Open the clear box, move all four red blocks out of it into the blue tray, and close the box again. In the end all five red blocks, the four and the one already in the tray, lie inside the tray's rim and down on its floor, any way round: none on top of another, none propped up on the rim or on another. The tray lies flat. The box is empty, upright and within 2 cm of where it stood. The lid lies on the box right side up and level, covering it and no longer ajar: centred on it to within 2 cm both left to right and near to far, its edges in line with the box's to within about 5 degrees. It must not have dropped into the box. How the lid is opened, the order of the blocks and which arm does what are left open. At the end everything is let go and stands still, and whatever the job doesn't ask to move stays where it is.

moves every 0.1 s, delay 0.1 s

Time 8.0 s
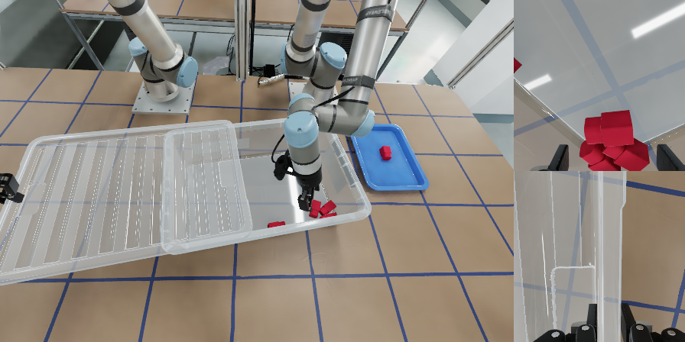C560 R355629297500600500402500481023 L557660312535592480544503590079

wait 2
L505509498499501505500
L510519496498502510500
L514530494498502510500
L516537492498502509500
L514537492499501506500
L512534492499501504500
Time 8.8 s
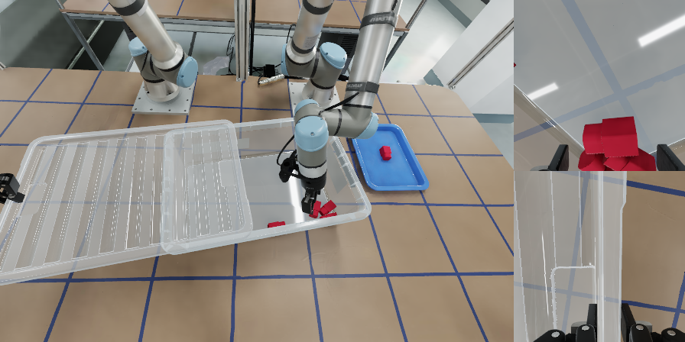C560 R356630297500600500402500481023 L560666311527594478545507589079

L509526494
L506518496
L504510498500500501460
L502505499500500500460
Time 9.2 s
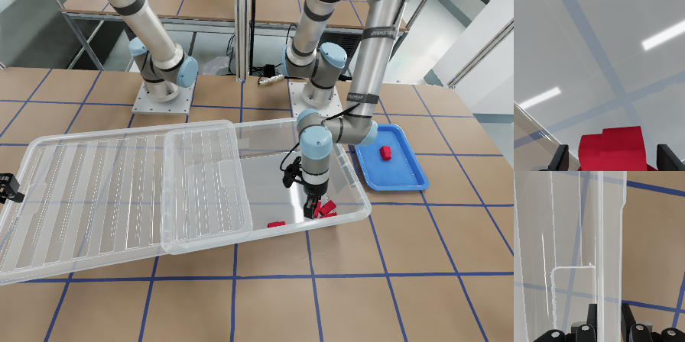C560 R356629297500600500402500481023 L562673310525594478546509588079

L501500500500500500460
L500498501
L500497501500499500460
L500498501500499500460
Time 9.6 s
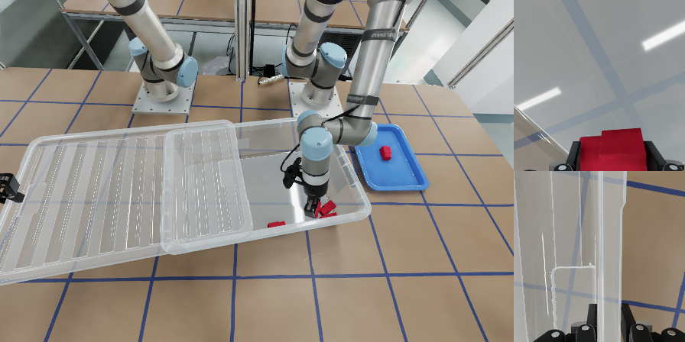C560 R356629297500600500402500481023 L562674309525594478546509588058

L500498501500499500460
L500498500500500500460
L500498500
L499498500
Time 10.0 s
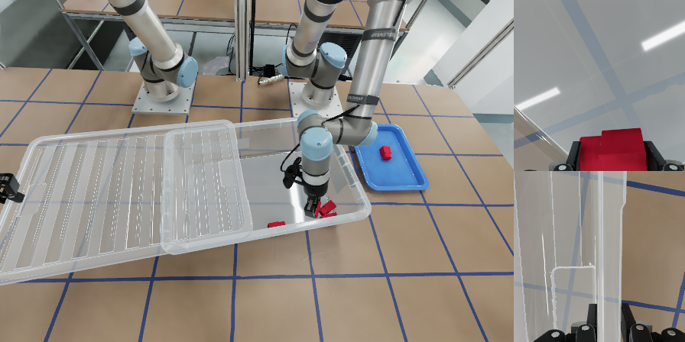C560 R356629297500600500402500481023 L562673310525594478545509589058

L499498500
hold
hold
hold
hold
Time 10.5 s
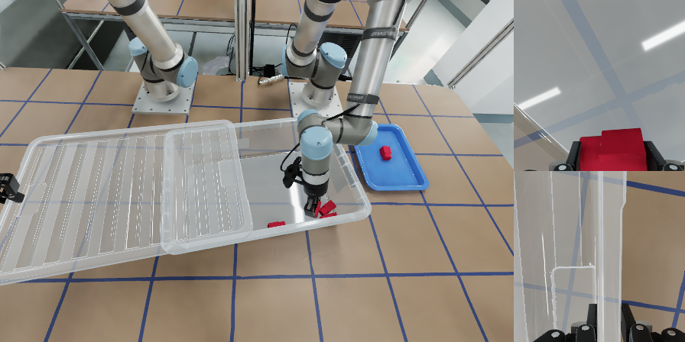C560 R356629297500600500402500481023 L562673310525594478546509589058

hold
L498487502
L495474505
L493449507
L491427508
L493410506
L495399504
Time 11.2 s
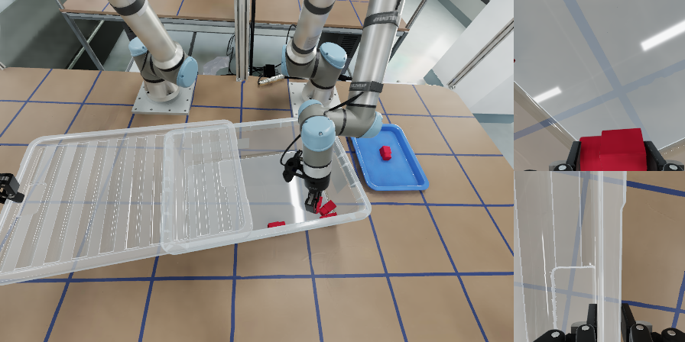C560 R356629297500600500402500481023 L561663311525594478546509588058

L501393504
L506391505
L522400512
L537410518
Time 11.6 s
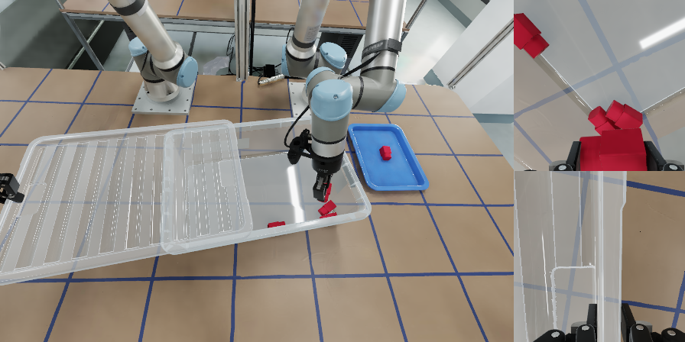C560 R356629297500600500402500481023 L560641312525594478546509588058

L557435528
L573457535
L585484541501499500490
L591505545
